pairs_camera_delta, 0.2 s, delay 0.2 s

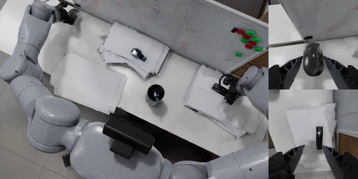R 435 17 1017, 0 17 99, 55 -82 14, 50. L -334 -384 1163, 25 -28 93, 83 55 -6, 61. Camera 1148, 0 -16 -99

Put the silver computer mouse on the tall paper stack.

R: position x=+0 y=+0 z=+0 rotation rx=+0.1 ry=+0.0 rz=+0.1 grip=+1 | L: position x=+2 y=-2 z=-3 rotation rx=+0.3 ry=+0.1 rz=+0.1 grip=-11
